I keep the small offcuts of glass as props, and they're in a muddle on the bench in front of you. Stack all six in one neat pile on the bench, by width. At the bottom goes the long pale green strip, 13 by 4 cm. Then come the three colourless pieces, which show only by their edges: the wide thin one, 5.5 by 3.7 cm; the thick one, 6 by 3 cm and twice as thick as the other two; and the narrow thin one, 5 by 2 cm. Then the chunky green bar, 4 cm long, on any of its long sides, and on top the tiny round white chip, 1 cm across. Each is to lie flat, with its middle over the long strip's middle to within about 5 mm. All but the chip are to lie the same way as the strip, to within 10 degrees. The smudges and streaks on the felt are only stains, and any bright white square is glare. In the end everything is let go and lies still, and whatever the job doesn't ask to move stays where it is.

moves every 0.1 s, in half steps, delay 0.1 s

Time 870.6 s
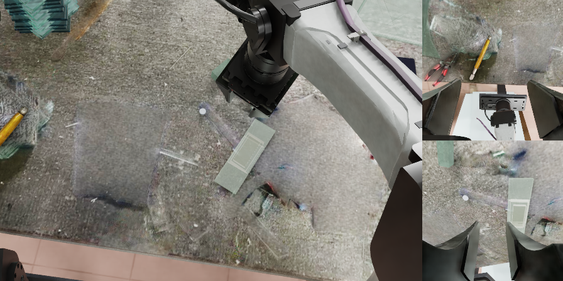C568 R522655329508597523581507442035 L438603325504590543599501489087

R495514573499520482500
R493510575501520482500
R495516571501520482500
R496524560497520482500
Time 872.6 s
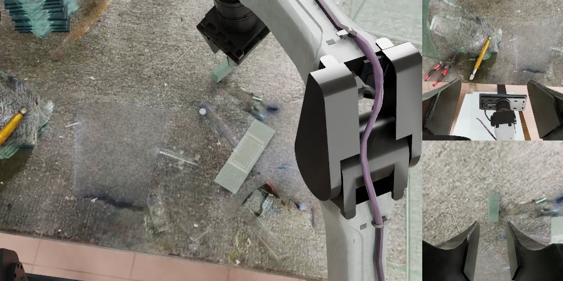C568 R518662352521595524571503429035 L438603325504590543599501489087

R504532500495502492500
R502518500498502494500
R502504502
R500496502
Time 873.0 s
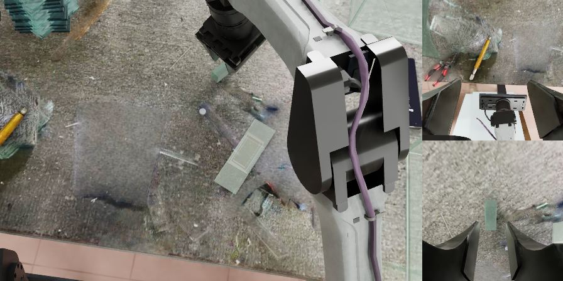C568 R519666351525594522570498429035 L438603325504590543599501489087

R500496502
R498496502
R498496502
R498496502
R498496502
R498496502
R498496502
R498496502
R498496502
hold
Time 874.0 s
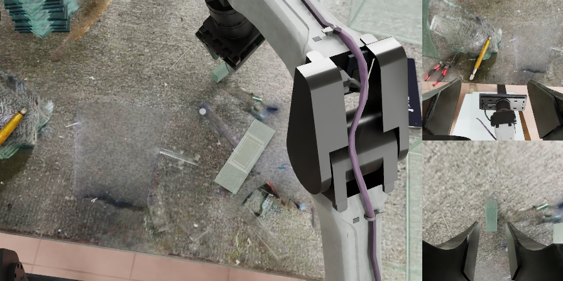C568 R518666352525594523570499428035 L438603325504590543599501489087

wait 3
R500510498
R500518498
R500524496
R500530496
R501532492
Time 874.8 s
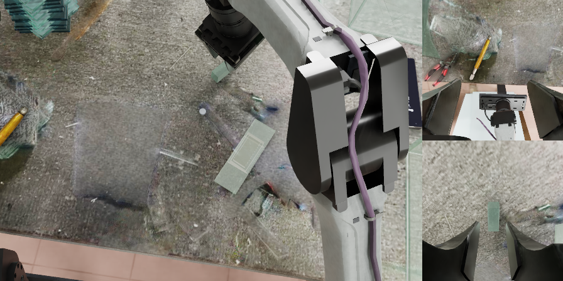C568 R518667352524594524570500428035 L438603325504590543599501489087

R502532494
R501534492
R501534492
R503534492
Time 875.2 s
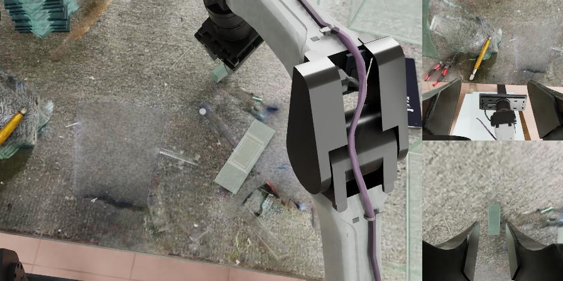C568 R518668352524594524570500429035 L438603325504590543599501489087

R501530492
R501524492
R503522492
R503522490
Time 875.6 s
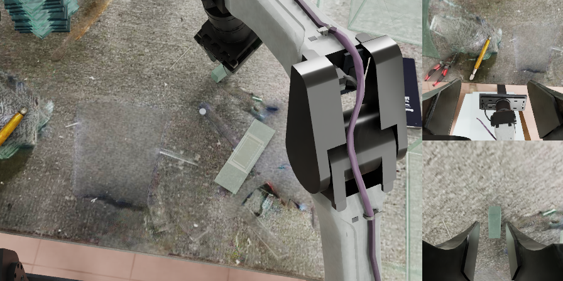C568 R518669353524594524570500429035 L438603325504590543599501489087

R503522490
R503518492
R502510496
hold
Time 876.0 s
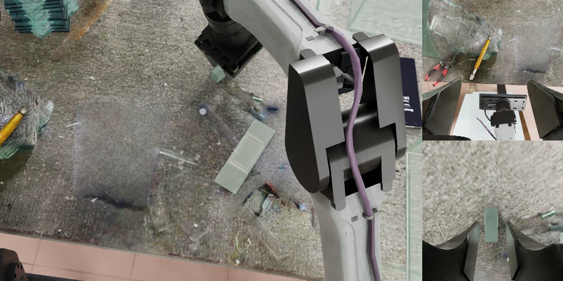C568 R518672351525594522570499429035 L438603325504590543599501489087

hold
hold
hold
R500500498500500500472
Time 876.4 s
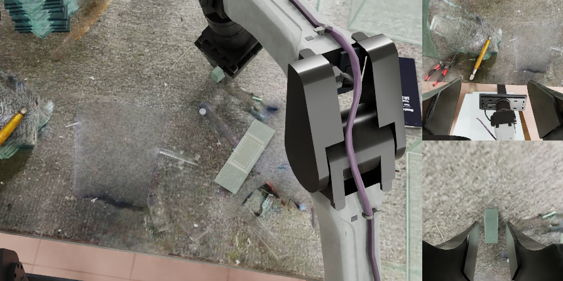C568 R518672351525594522570499429035 L438603325504590543599501489087

R500498498500500500472
R500498500500500500484
R500498500502500500492
R500498500502498500492
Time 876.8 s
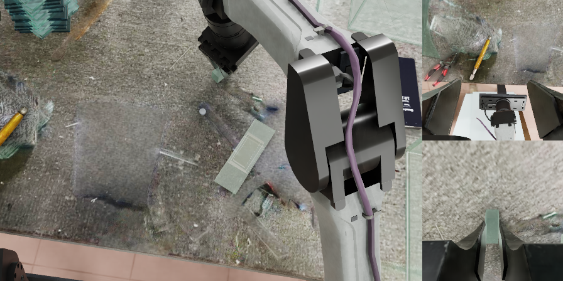C568 R518672351525594523570499429016 L438603325504590543599501489087

R500498500500500500492
R500468498
R500438498
R501408492502498500490
R505386482502496500490
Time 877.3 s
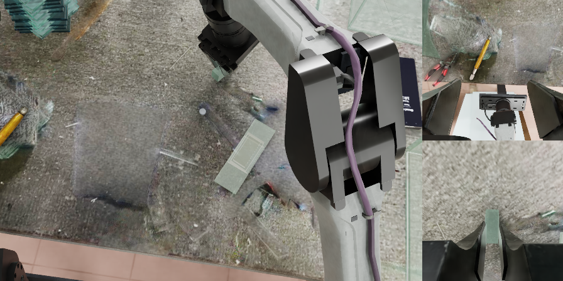C568 R518669352524594523570499429016 L438603325504590543599501489087

R514402447498492500490
R521408422500486500490
R522420414502484502490
R520438414504482502490
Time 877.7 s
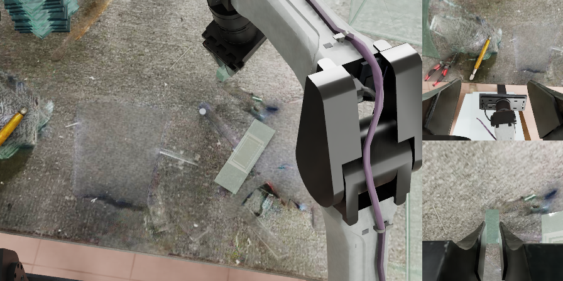C568 R521661342525594521572496430016 L438603325504590543599501489087

R515456423506480504490
R513466427506480504490
R511466431508478505490
R509462433511478507490
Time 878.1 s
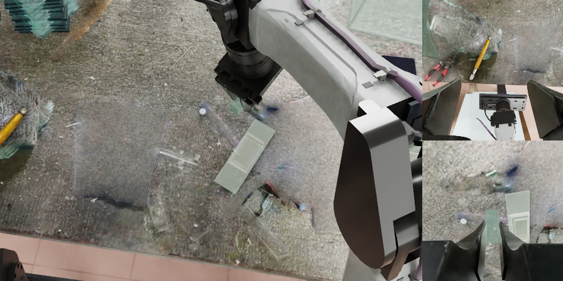C568 R525659327526595520576493436016 L438603325504590543599501489087

R509464435511478507490
R506474439511478507490
R502484450511480507490
R501492456509482507490
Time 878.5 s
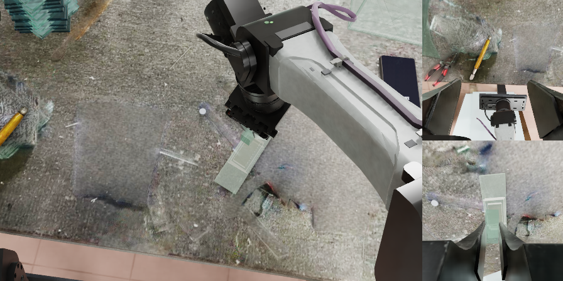C568 R528659315524594523581494442016 L438603325504590543599501489087

R494486478509486507490
R490492501509490509490
R485496513509492509490
R487504513507492508490
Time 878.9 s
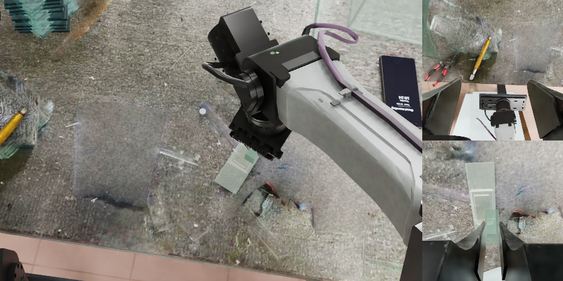C568 R529661312522594525583495444016 L438603325504590543599501489087

R489504511507492508490
R491502509504494506490
R491504509504494506490
R491506511502494506490
